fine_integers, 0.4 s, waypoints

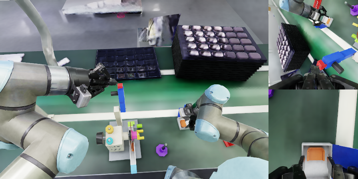R 354 -273 37, 6 4 -100, 100 7 6, 48. L 393 88 369, 41 -67 -62, -38 49 -78, 2. Camera 86 26 770, 56 -3 -83, -5 -100 0
35413,-27333,3708,21272,22905,1113,4763,39288,8845,36863,-8135,25247,-12453,211

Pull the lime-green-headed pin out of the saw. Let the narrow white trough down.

35062,-25884,7799,21463,23054,1174,2792,30274,5926,29498,-6158,27840,-9073,245
